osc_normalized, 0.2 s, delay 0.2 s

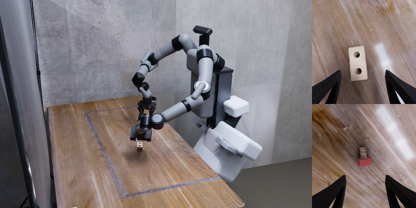R 340 -50 76, 4 -8 -100, -75 65 -8, 52. L 461 245 73, -20 -59 -78, -92 38 -5, 61. Camera 892 1711 831, -31 -89 -34, -94 33 0

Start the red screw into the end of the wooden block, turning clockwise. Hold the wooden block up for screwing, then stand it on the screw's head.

[0.003, 0.008, -0.028, -0.074, 0.012, 0.012, -0.16, 0.021, -0.001, -0.009, -0.025, 0.028, 0.051, -0.33]
